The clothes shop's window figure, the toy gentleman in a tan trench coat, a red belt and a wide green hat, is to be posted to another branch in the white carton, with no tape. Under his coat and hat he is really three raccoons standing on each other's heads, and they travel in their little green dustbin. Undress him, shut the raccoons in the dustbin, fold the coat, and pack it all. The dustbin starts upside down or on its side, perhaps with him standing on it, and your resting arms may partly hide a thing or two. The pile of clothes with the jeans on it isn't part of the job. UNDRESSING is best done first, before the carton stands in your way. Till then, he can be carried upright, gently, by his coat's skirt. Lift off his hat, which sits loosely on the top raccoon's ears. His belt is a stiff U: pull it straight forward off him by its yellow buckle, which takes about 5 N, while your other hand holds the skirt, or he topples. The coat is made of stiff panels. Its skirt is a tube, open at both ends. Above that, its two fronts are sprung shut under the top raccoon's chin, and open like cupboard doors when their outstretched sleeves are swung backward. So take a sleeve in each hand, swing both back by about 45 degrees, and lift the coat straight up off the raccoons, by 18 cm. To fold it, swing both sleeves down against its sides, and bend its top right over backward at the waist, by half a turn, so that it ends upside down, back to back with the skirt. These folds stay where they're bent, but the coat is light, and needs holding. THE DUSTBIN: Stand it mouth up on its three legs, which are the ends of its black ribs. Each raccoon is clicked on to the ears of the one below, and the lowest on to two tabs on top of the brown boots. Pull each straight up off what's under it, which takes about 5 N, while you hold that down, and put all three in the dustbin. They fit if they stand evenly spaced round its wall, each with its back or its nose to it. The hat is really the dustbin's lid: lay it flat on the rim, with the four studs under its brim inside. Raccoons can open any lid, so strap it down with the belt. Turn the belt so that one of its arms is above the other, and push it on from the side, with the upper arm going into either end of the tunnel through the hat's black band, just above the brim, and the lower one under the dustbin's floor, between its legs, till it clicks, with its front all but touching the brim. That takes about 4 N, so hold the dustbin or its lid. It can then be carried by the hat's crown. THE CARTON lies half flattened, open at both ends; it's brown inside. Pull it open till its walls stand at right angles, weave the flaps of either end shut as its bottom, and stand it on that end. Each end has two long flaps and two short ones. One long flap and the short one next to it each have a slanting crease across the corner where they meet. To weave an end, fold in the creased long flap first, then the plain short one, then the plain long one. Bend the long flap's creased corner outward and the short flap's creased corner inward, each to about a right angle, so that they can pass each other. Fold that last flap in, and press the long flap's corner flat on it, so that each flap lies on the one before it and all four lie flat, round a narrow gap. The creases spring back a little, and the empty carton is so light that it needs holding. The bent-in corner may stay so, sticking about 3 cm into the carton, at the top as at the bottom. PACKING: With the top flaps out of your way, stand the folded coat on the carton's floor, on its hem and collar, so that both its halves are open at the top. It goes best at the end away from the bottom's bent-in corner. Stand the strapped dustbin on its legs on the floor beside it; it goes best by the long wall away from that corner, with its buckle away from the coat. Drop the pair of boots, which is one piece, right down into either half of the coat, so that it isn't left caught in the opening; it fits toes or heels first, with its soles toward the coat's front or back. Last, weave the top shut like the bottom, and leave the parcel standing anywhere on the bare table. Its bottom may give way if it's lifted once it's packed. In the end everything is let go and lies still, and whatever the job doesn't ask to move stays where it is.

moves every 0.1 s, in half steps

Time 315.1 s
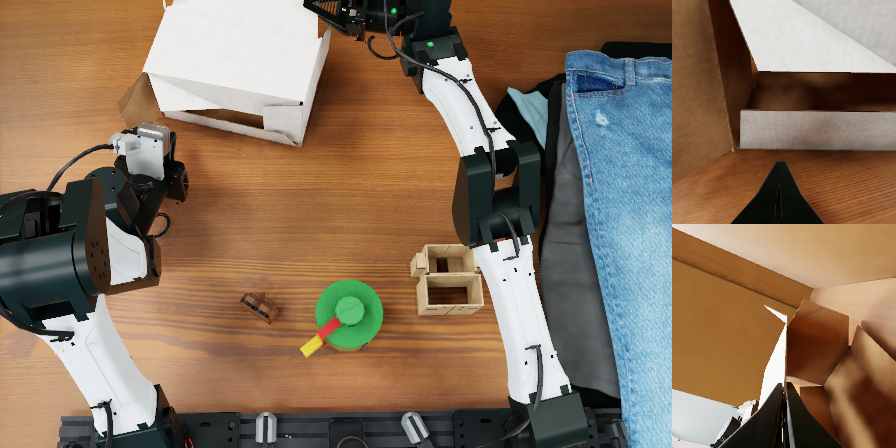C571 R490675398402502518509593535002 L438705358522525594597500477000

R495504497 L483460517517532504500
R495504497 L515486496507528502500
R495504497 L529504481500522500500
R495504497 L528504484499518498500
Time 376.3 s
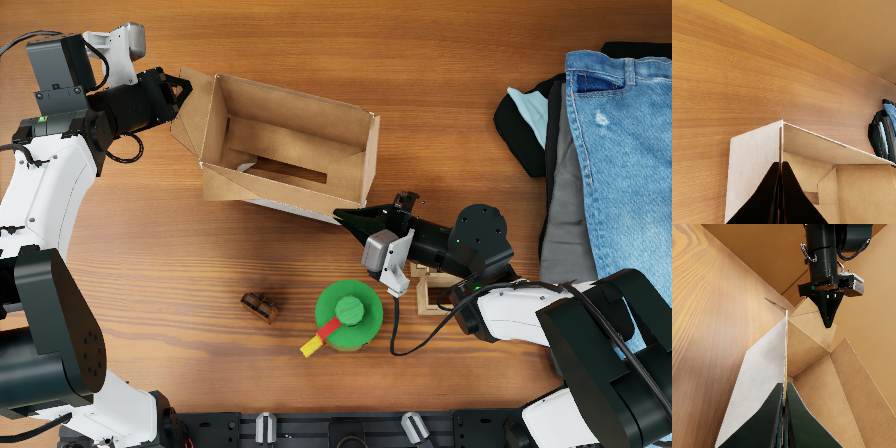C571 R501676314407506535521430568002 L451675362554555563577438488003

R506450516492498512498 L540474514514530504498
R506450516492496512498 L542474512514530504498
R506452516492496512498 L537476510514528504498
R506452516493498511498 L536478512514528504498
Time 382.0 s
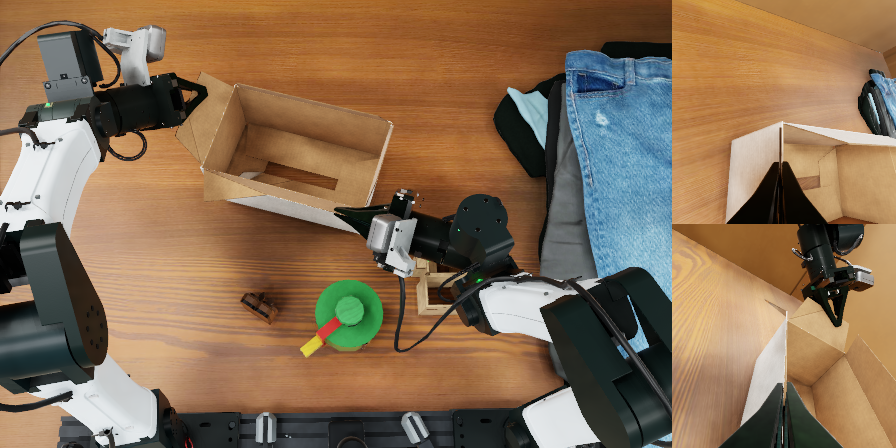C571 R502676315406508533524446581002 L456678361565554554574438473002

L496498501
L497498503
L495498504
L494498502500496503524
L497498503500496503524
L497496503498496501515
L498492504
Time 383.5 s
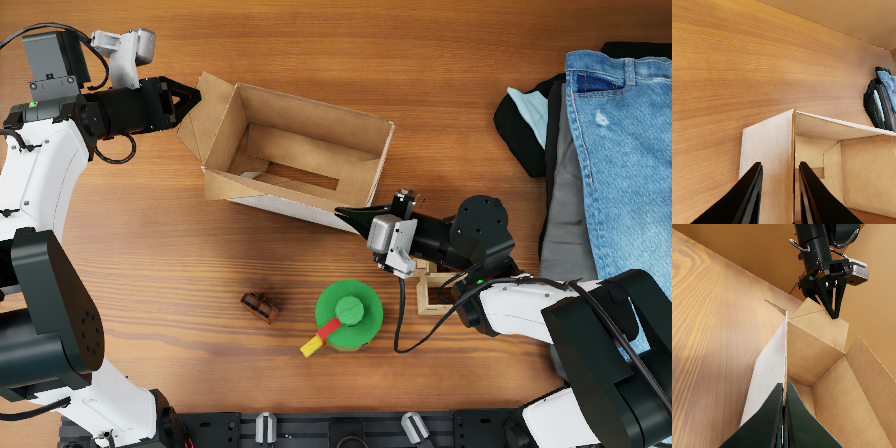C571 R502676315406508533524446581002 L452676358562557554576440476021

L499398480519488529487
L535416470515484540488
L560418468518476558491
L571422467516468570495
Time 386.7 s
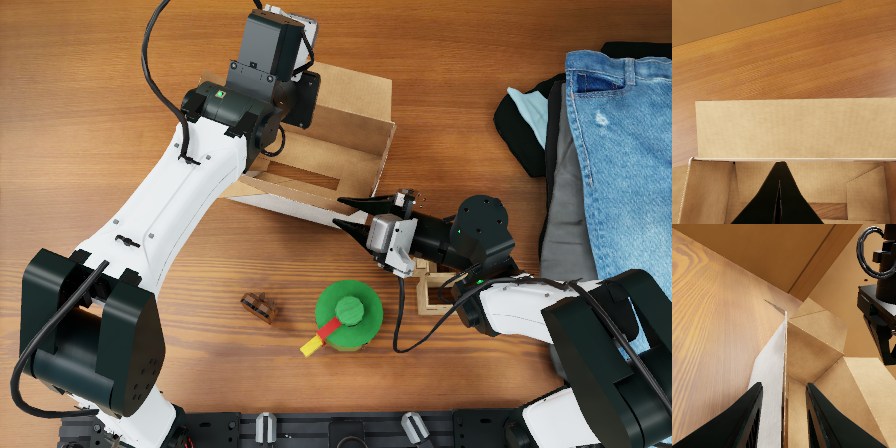C571 R502676316406508534525446580027 L486670360517573566596503472000

L464400410508496491500
L462426404504496492500
L465444412504496492500
L471448425504498492500
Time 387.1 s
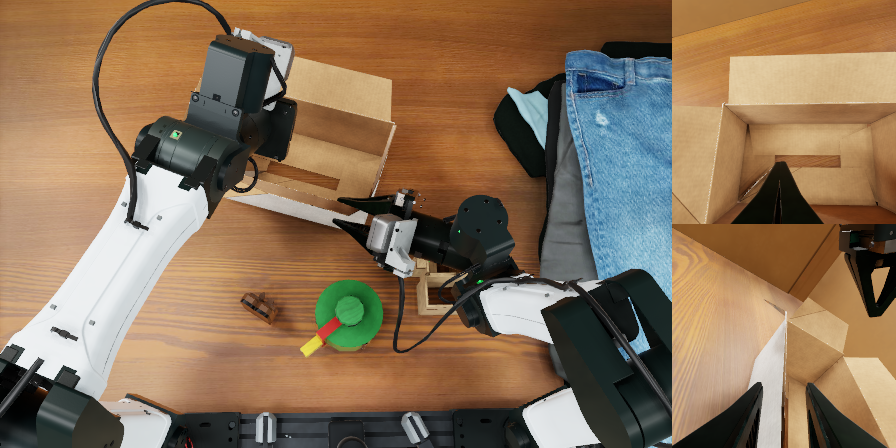C571 R502676316406508534525446580027 L479662344517574565596503472000

L483454452505498491500
L491462474505496491500
L499482490504496492500
L503498497499496496500
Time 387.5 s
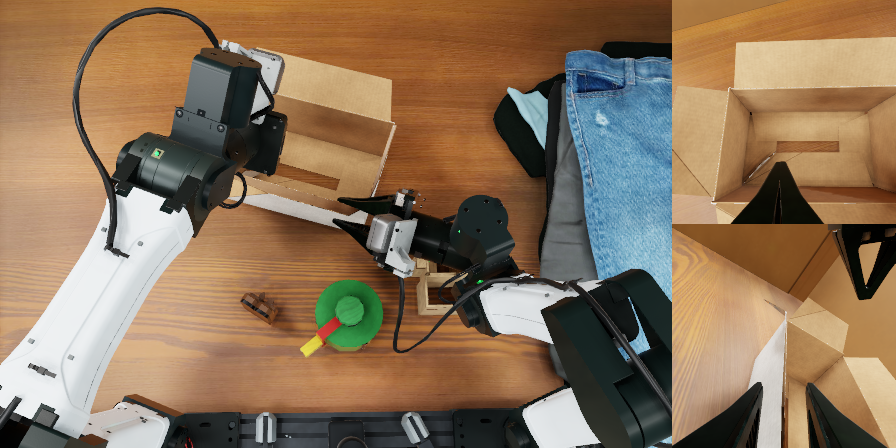C571 R502676316406508534525446580027 L478660340517575564596502472000

L503492500501496494500
L504488502502496493500
L504486502502496493500
L504486502502496493500
L504486502502496493500
L504486502502496493500
L504486502502496493500
L504486502502496493500
L504488502503496495500
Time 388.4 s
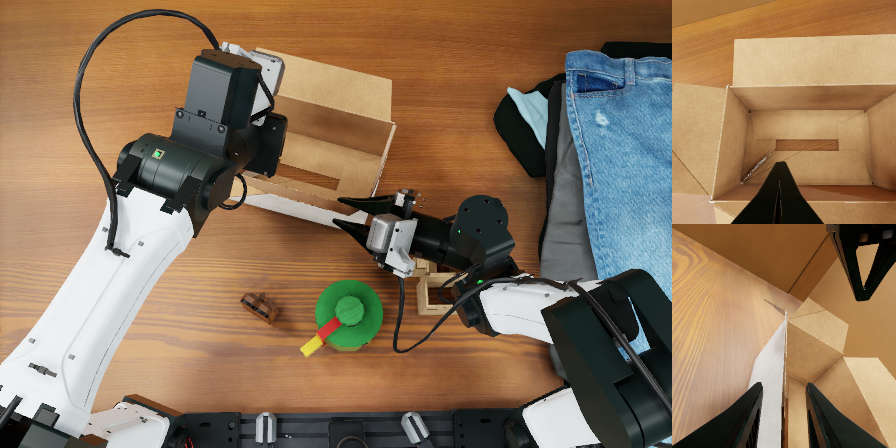C571 R502676316406508534525446580027 L478661340517575564596502472000

L503488503503496495500
L501488502
L501488502
L501488502
R498480491503500503500 L501488502
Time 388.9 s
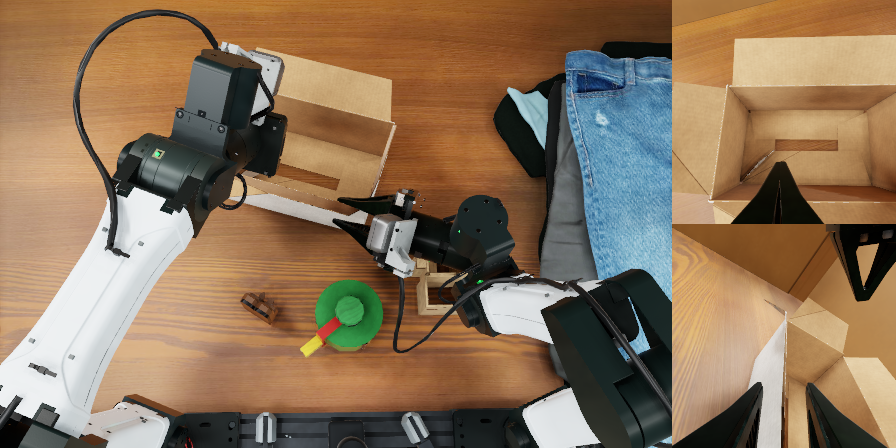C571 R502676316406508534525446580027 L478661340517575564596501472000

R496458485505500503500 L501488502
R498436470505500503500 L501488502
R498418457507500505500 L501488502
R525424448508502501500 L507482496505500496508
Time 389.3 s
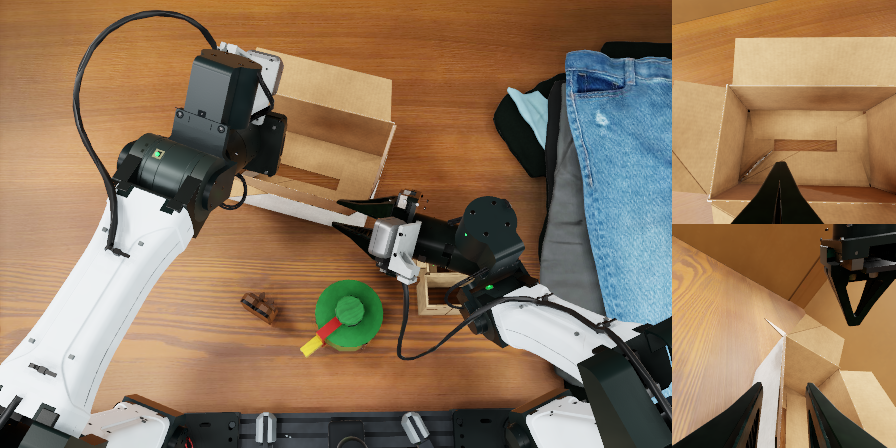C571 R502668311406508533523445580027 L478661340517575564596500473000

R553446445503506495500 L512476490505500493508
R585472455498522478500 L515478464499494493523
R606488468495536463500 L514482439494490492519
R616518471488538442500 L519500398481482490528
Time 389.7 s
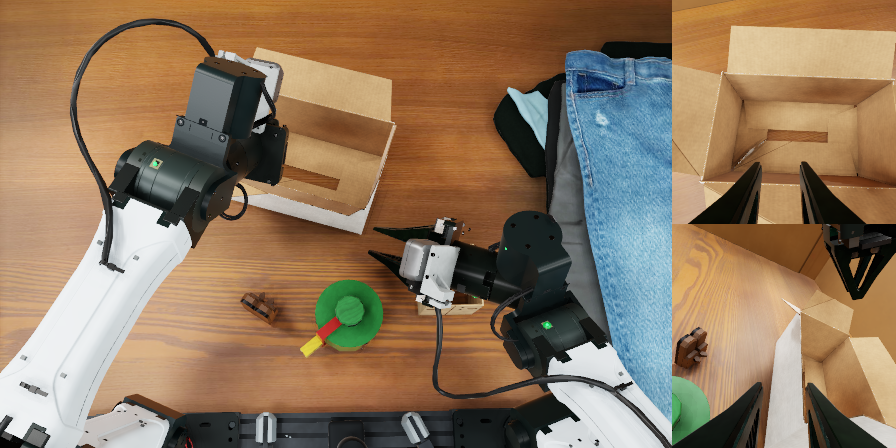C571 R515668301413529539524456587027 L479660334518577561597496476029

R621534480485536426500 L523520371471476490520
R625558484476520416500 L523536356467468491527
R628578487466506409500 L522538354469462494519
R623582491461490416500 L519538354477456498509
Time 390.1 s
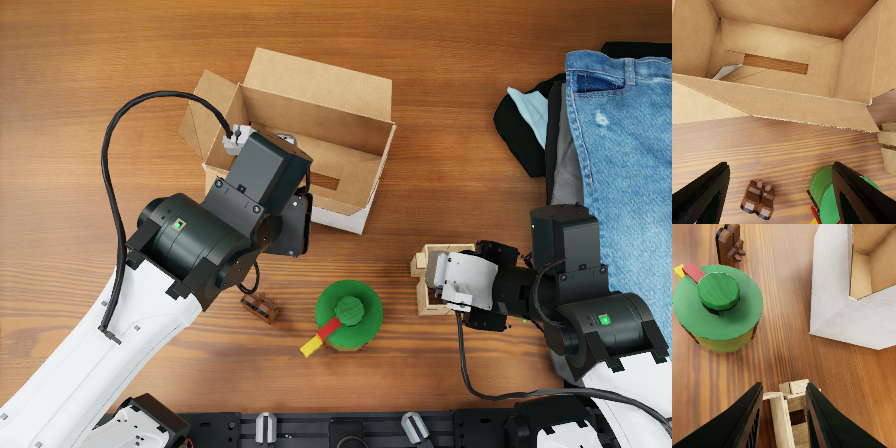C571 R533678293436569533520473594027 L483665311515587546598491485061

R618578488458478425500 L516538357483454501500
R591554494475474448500 L515542368491452508500
R565534500488476463500 L512546378497452513500
R534524487493480480500 L508534413505456509500
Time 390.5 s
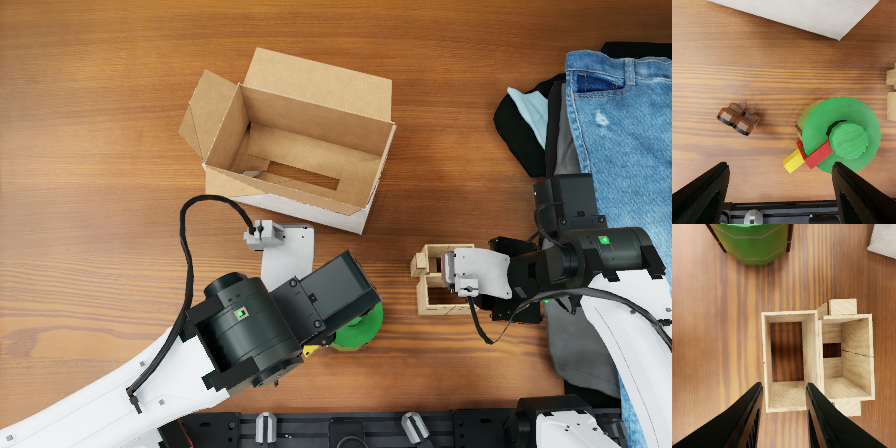C571 R548690291460591506504495600027 L489673283503593536600496501062

R514526476490488488500 L502526443509460508500
R505518478492494494500 L494516477507470505500
R503516482495496497500 L489514493503480503500
R503514482495498497500 L487510503501490504500
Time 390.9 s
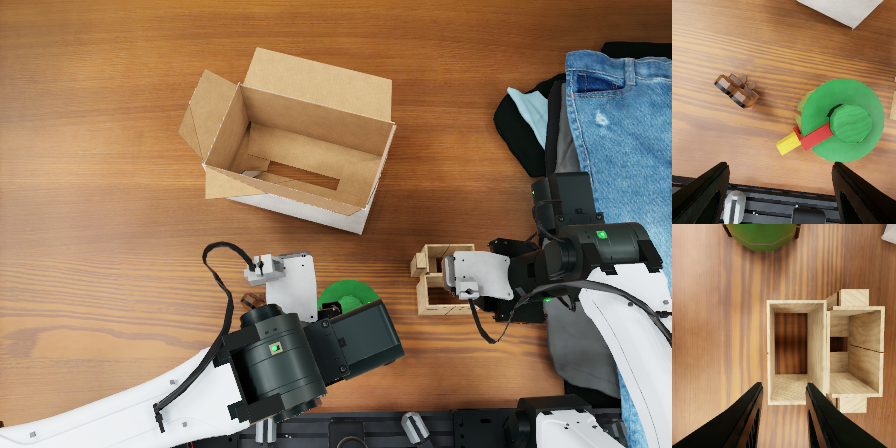C571 R549691290463593504502496600027 L490675277499593536599496515062

R503514482495498497500 L488508502501496507500
R503514482495498497500 L490508501501498507500
R502514480493498498500 L490508501502500506500
R500512482494498499500 L490508501501500507500
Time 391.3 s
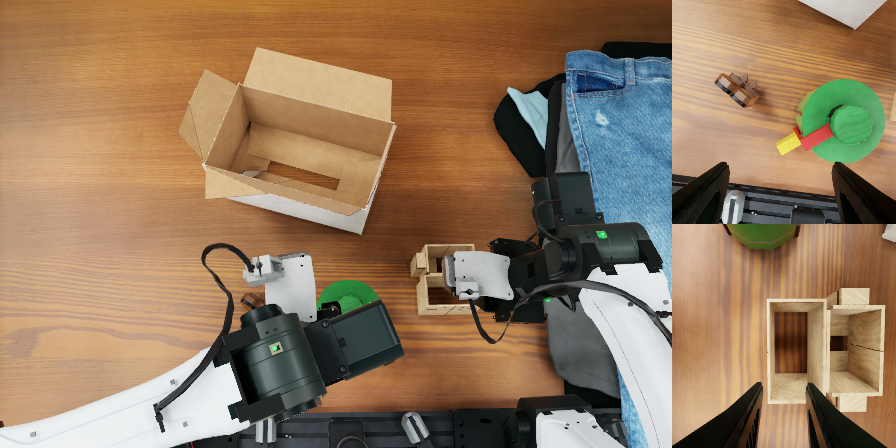C571 R549691290463593504501496600027 L490675277499593536599495516062

R500512482494498499500 L489508499502500509500
R500512482494498499500 L490506501501500507500
R500512482494498499500 L491506502501500507500
R500512482494498499500 L491506502501500507500
R501510486 L491506502502500506500
R501506492 L491506502502500506500
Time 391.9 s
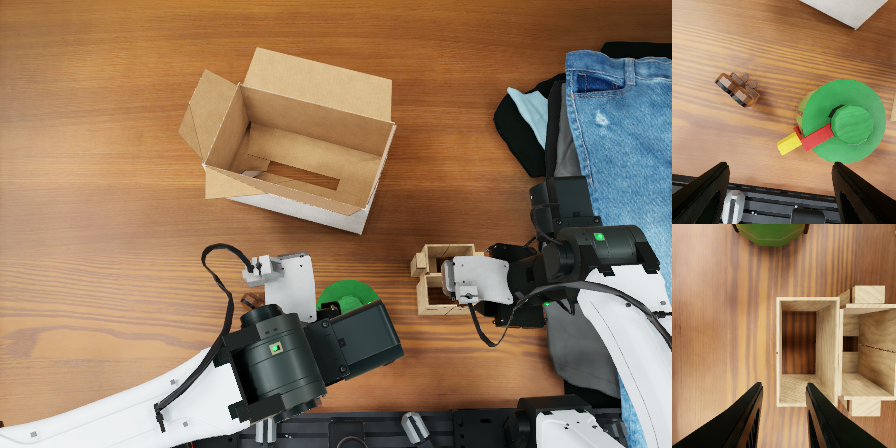C571 R549692288463593502501498600027 L490675277498593536599496516062

R501502494 L490506501502500509500
R500502497 L490506501502500509500
L491506502501500507500
L491506502502502506500
L491506502502502506500
L490506501502502509500
R496510501 L490506501502502509500
R493518504504500499500 L490506501502502509500
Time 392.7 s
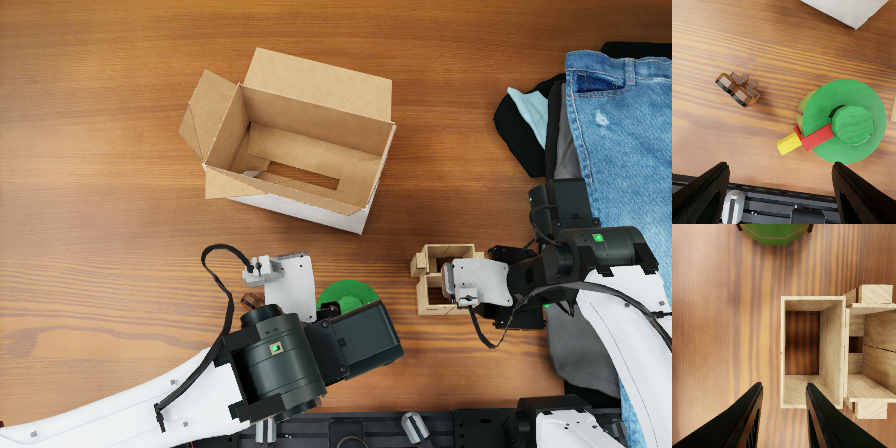C571 R549693288463593501500499600027 L490675277498593536599495516062

R484536503 L491506502501502507500
R479548500 L491506502501502507500
R479548497 L490506501501502507500
R483544496494506499500 L490506501502502509500
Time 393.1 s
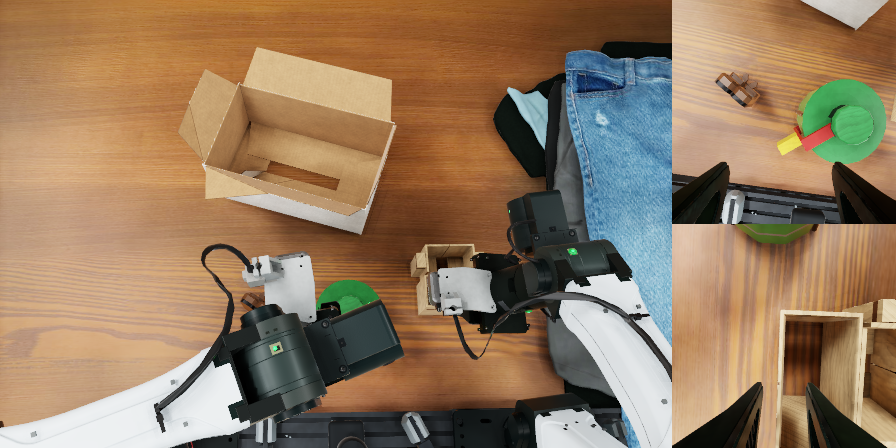C571 R546700288463593504497495600027 L490675277498593536599495516062

R489532499494506499500 L490506501502502509500
R492524499494506499500 L491506502501502507500
R496512498496506498500 L493506501502502506500
R498508494494504499500 L491506502501502507500
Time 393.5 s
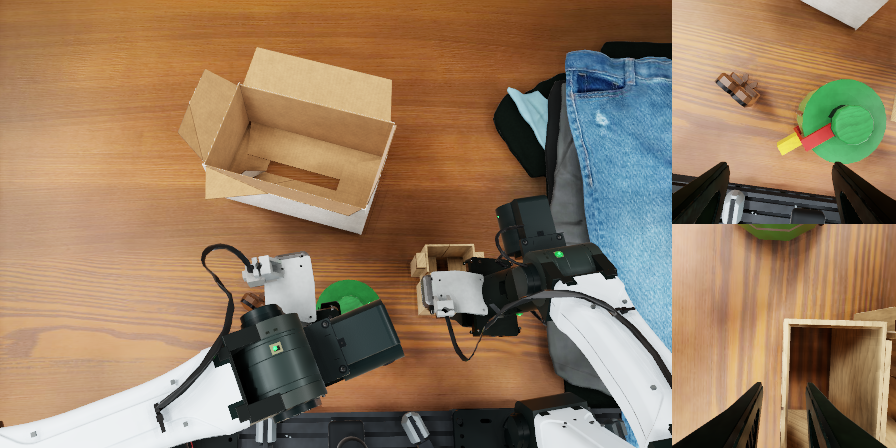C571 R545704287463593502498497600027 L490675277498593536599495516062

R499504496496504498500 L490506501502502509500
L490506501502502509500
L490506501501502507500
L491506502501502507500
L491506502501502507500
L490506501502502509500
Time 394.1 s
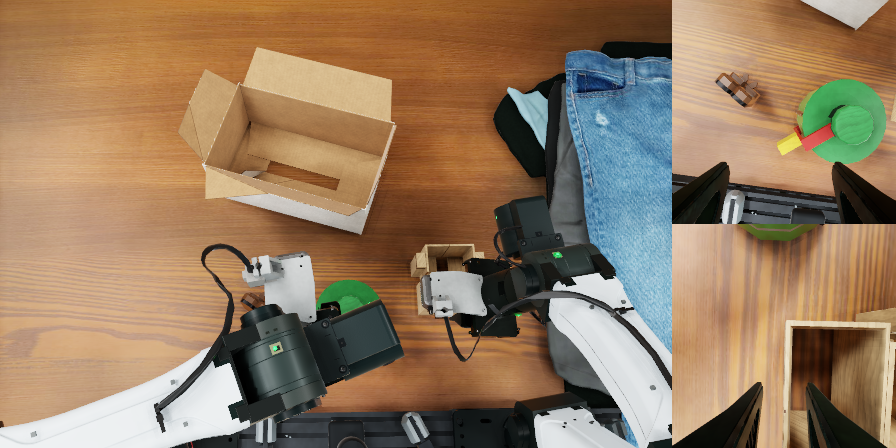C571 R545704287463593501499498600027 L490675277498593536599495516062

L490506501502502509500
L491506502501502507500
L491506502502502506500
L491506502501502507500
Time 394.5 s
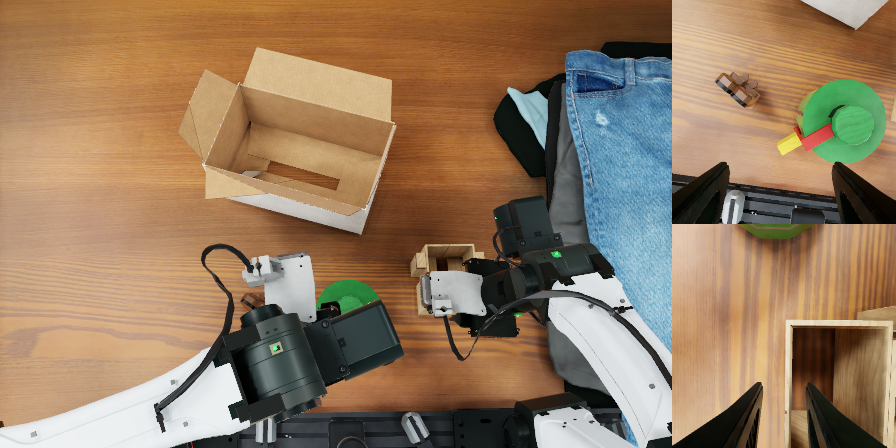C571 R545705287464593501500499600027 L490675277498593536599495516062

L490506501502502509500
L490506501502502509500
L490506501501502507500
R500500500500500500494 L491506502501502507500
R500500500500500500494 L490506501502502509500
R500500500500500500488 L490506501502502509500
R500500500500500500488 L491506502501502507500
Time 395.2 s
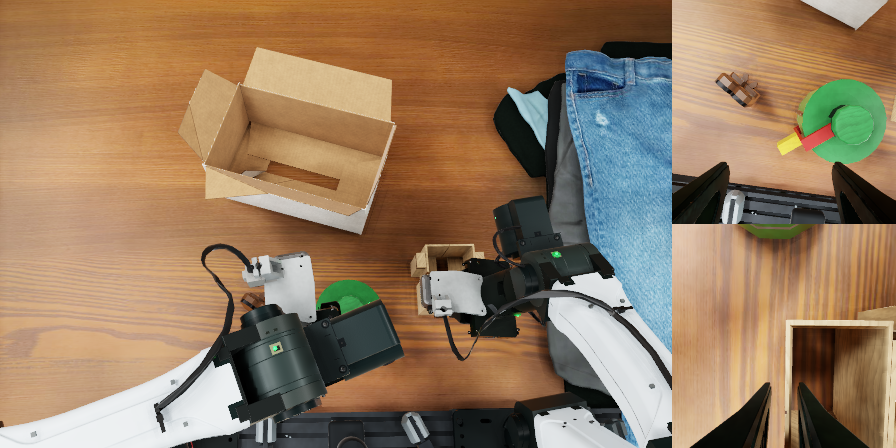C571 R545705287464593501500499600017 L490675277498593536599495516062

R500500500500500500490 L491506502502502506500
R500500500500500500493 L491506502501502507500
R500500500500500500495 L490506501502502509500
L490506501502502509500
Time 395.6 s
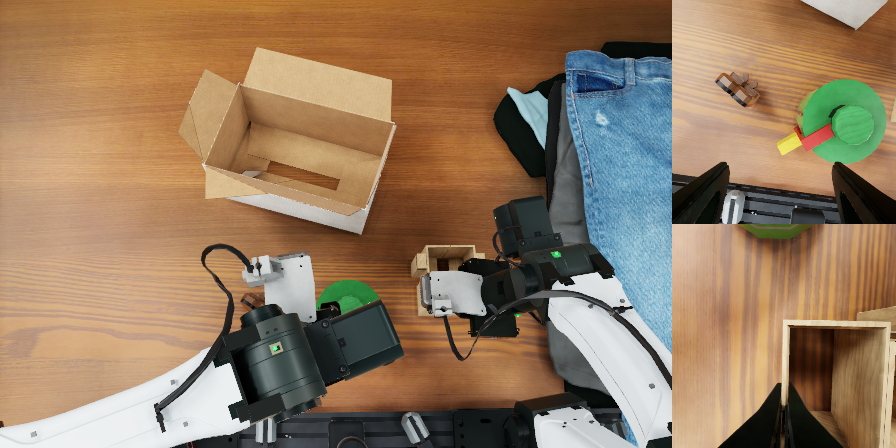C571 R545705287464593501500499600003 L490675277498593536599495516062

L490506501502502509500
L491506502501502507500
R500500500500500500504 L491506502501502507500
L491506502502502509500
R498470517510500502500 L490506501502502509500
R496438532517500504500 L491506502501502507500
R493396532519508505500 L491506502502502506500
R487364537521514506500 L491506502501502507500
R483346533519530507500 L490506501502502509500
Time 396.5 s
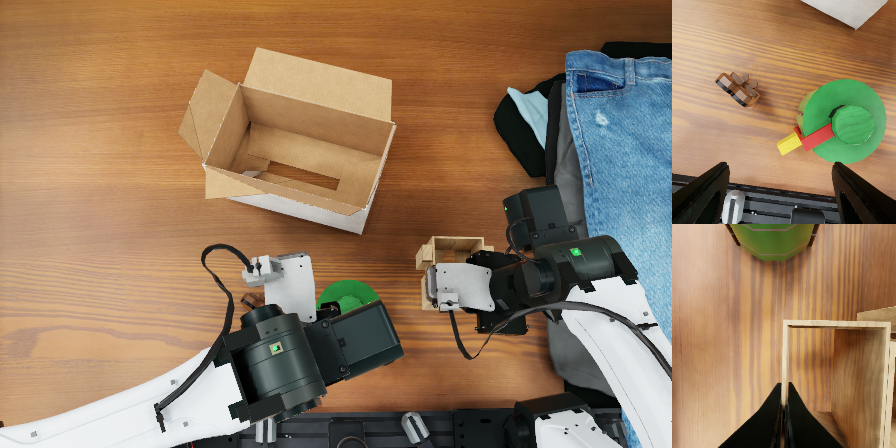C571 R545694287464593503502498600002 L490675277498593536599496516062

R478342529515544508500 L490506501502502509500
R470344533509562508500 L490506501502502509500
R464348538505576509500 L491506502501502507500
R459356547501590510500 L491506502501502507500
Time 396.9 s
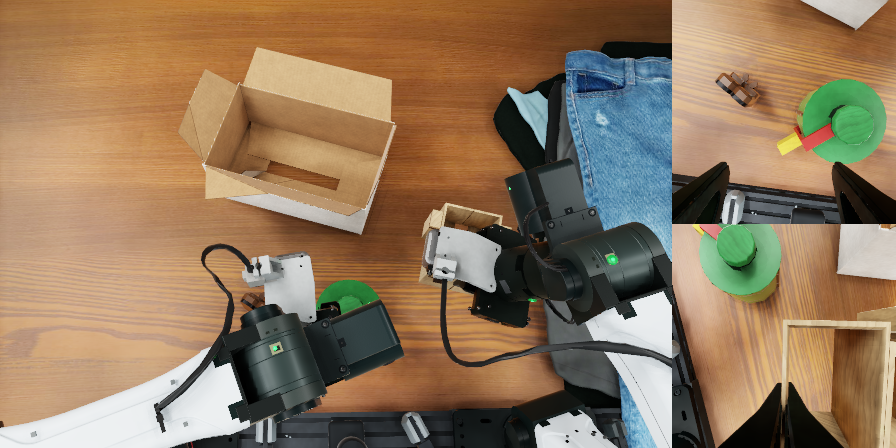C571 R540672289464592514524495597003 L490675277498593536599496516062

R457364554498600510500 L491506502502502509500
R452386564496606511500 L490506501502502509500
R449402574499612511500 L491506502501502507500
R447424583501616510500 L491506502502502506500
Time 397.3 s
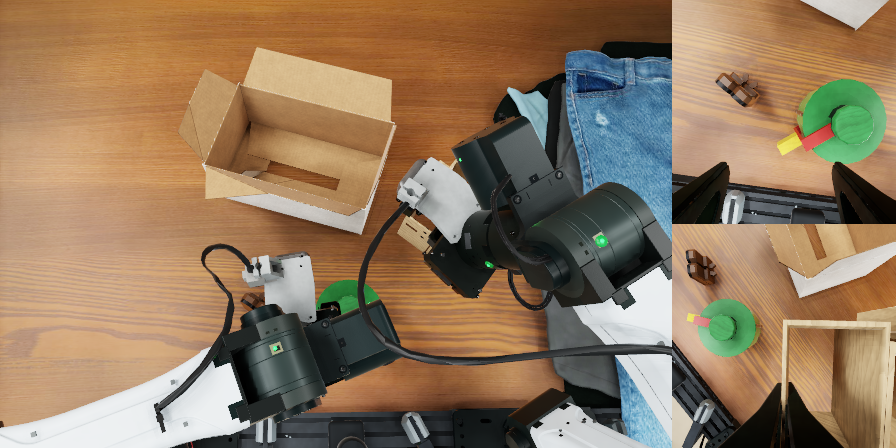C571 R528653298472592527567499574003 L490675277498593536599496516062

R445436590501618510500 L491506502501502507500
R443450600503618510500 L490506501502502509500
R441456607507618512500 L490506501502502509500
R440462613513614515500 L490506501502502509500
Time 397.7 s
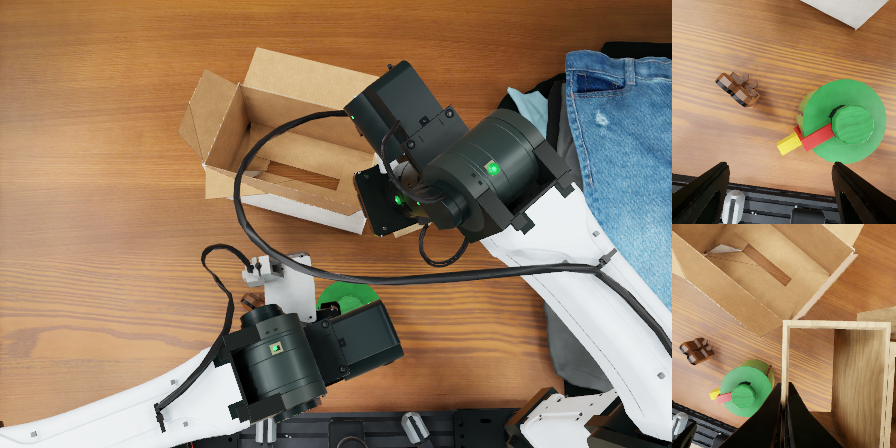C571 R516649310486593533593501536003 L490675277498593536599496516062

R437464615517608517500 L491506502501502507500
R433468619523594525500 L491506502502502506500
R427472621531582531500 L491506502501502507500
R428484617531564531500 L490506501502502509500
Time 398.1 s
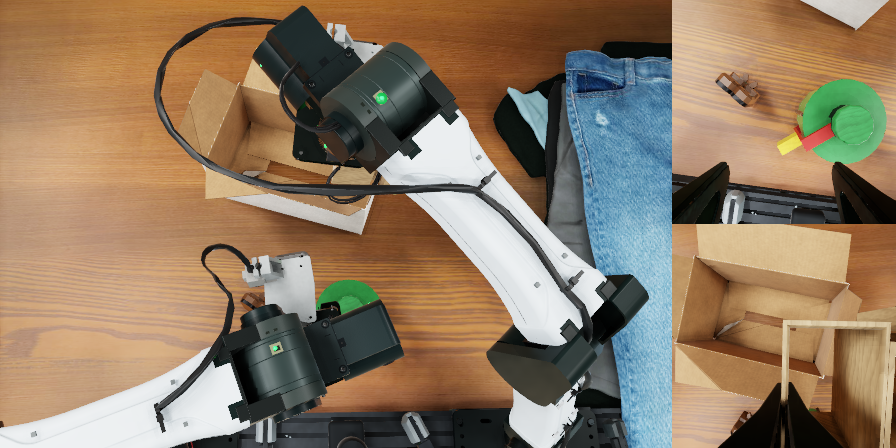C571 R501650330496590543599510487003 L490675277498593536599496516062

R424490615533552530500 L490506501502502509500
R440514597524534519500 L490506501502502509500
R452532579516522510500 L491506502501502507500
R477558548502514499500 L491506502502502506500
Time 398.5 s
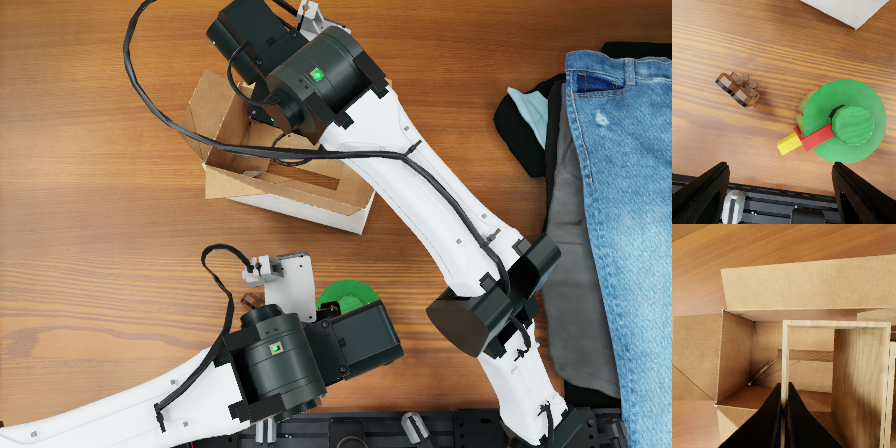C571 R490658344497587549594519472003 L490675277498593536599496516062

R493574529491508495500 L491506502502502509500
R504554517492506494500 L490506501502502509500
R509540514493504495500 L490506501502502509500
R508518509499504493500 L491506502501502507500
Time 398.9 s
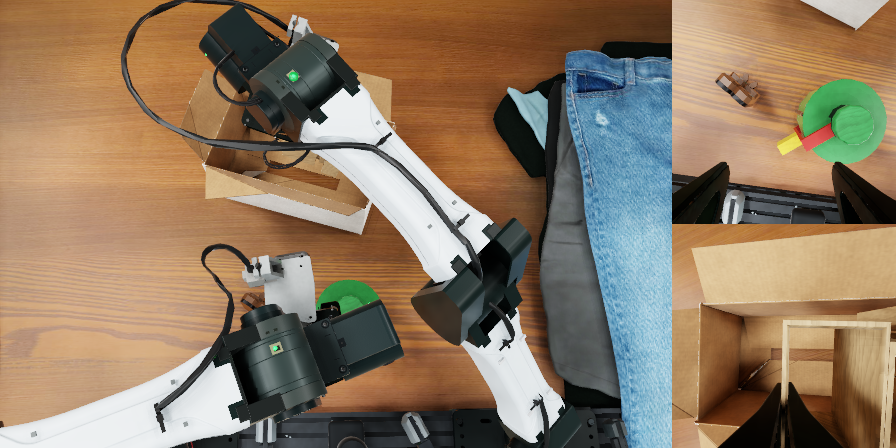C571 R489667345501590544594514470003 L490675277498593536599496516062

R508506504504502492500 L491506502501502507500
R508498506505502493500 L491506502502502509500
R511492509506502495500 L490506501502502509500
R509488511507502496500 L491506502501502507500
